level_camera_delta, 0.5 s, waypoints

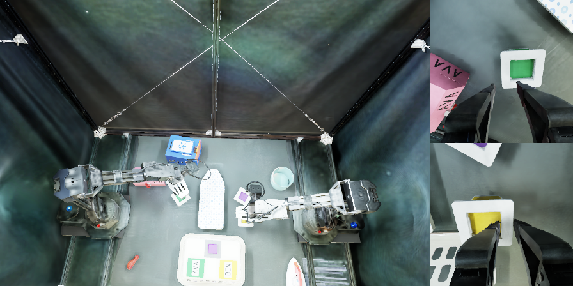R 184 1168 204, 2 100 3, 100 -2 -4, 14. L -145 1160 331, 3 100 3, 60 0 -80, 25. Camera 1255, 2 90 43, 100 -2 0

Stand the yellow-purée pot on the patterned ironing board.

R494494500500500502486 L500500500500500500499
